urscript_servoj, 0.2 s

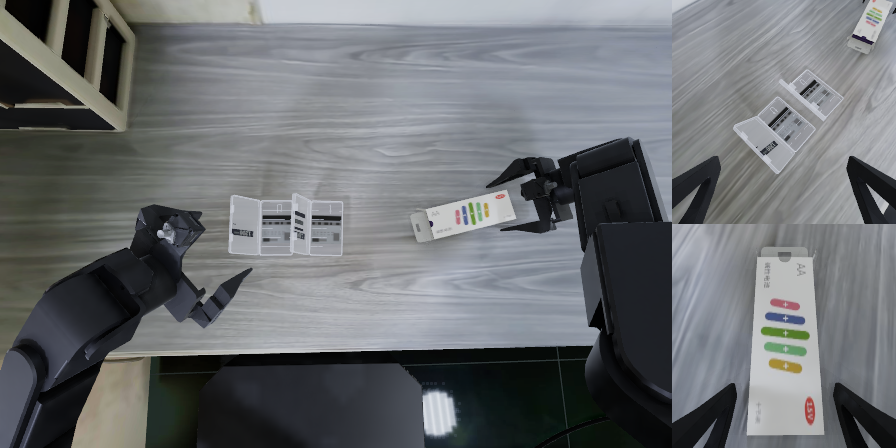R joints -70 23 113 -9 27 53 -89, 642 -343 20, -14 63 -76, 97 23 1, 75. L joints 28 -26 -26 108 45 -10 -75, 564 100 144, 47 -52 -71, -74 -68 0, 100. Torso joints 127. Base. Camera 507 -40 636, 17 -3 -98, -1 -100 3
servoj([-1.2225, 0.4015, 1.9673, -0.1544, 0.4759, 0.9299, -1.5614]) # right
rq_move(63) # right
servoj([0.4854, -0.4490, -0.4523, 1.8817, 0.7848, -0.1817, -1.3101]) # left
rq_move(1) # left
set_torso([0.127])
set_base([0.000, 0.000, 0.0000])

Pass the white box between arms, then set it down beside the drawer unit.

servoj([-1.2224, 0.4015, 1.9757, -0.1544, 0.4659, 0.9276, -1.5614]) # right
rq_move(62) # right
servoj([0.4897, -0.4491, -0.4523, 1.8869, 0.7880, -0.1802, -1.3077]) # left
rq_move(2) # left
set_torso([0.128])
set_base([0.000, 0.000, -0.0007])
